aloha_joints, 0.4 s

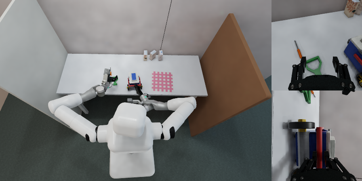R joints 74 47 -120 -116 10 44 -40, 480 -49 75, 89 41 -19, 20 2 98, 17. L joints -101 55 122 -112 -103 -3 33, 555 152 138, 86 -28 -43, -31 -95 0, 61. Camera -180 -25 1245, 46 -2 -89, -3 -100 1
[-1.754, 0.956, 2.128, -1.957, -1.802, -0.054, 0.569, 0.84, 1.293, 0.829, -2.089, -2.031, 0.169, 0.762, -0.694, 0.24]

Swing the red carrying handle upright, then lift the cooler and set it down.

[-1.755, 0.956, 2.128, -1.957, -1.802, -0.054, 0.569, 0.85, 1.547, 0.890, -2.023, -2.122, 0.361, 0.712, -0.270, 0.23]
